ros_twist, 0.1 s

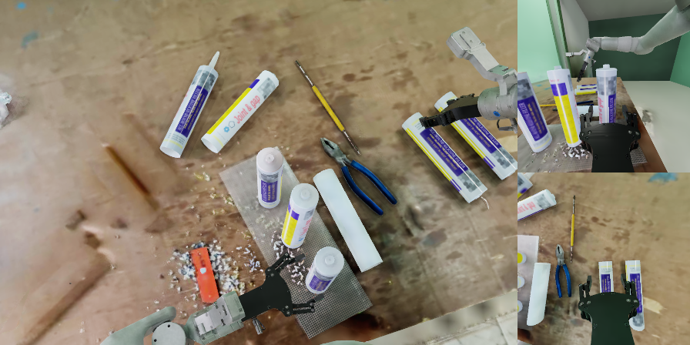R 517 -406 120, 41 24 -88, 36 -93 -9, 70. L 255 -57 127, 19 -98 9, -98 -19 -1, 70. Camera 125 61 1048, 35 -8 -93, -23 -97 0

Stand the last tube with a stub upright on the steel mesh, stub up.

right_twist: {linear: {x: 0.000, y: 0.000, z: 0.000}, angular: {x: 0.00, y: 0.00, z: 0.00}}
right_gripper: {position: 0.070}
left_twist: {linear: {x: -0.049, y: 0.238, z: 0.055}, angular: {x: 0.00, y: 0.00, z: 0.00}}
left_gripper: {position: 0.071}
